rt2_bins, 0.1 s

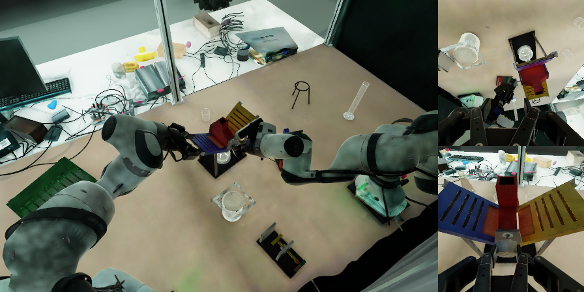R 395 -36 207, 72 15 -68, 20 -98 0, 36. L 370 164 373, 7 -70 -71, 99 -4 14, 63. Camera -189 381 1154, 52 -29 -80, -49 -87 0

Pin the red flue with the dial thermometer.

0 130 128 128 128 128 128 253 128 128 128 128 128 128 75
